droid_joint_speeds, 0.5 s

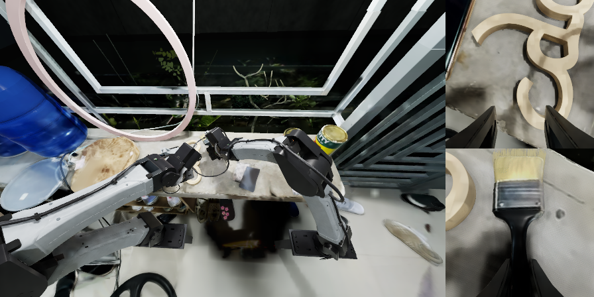R joints 50 131 89 -8 11 12, 393 117 16, 55 37 -75, 56 -83 1, 18. L joints -36 64 39 -49 -26 -56, 218 235 91, 46 22 -86, 41 -91 -1, 45. Camera -25 34 619, 57 5 -82, 5 -100 -3

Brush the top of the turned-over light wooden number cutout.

[-0.01, -0.12, 0.19, -0.37, -0.05, -0.07, 1.00, 0.00, 0.00, 0.00, 0.00, 0.00, 0.01, 0.53]
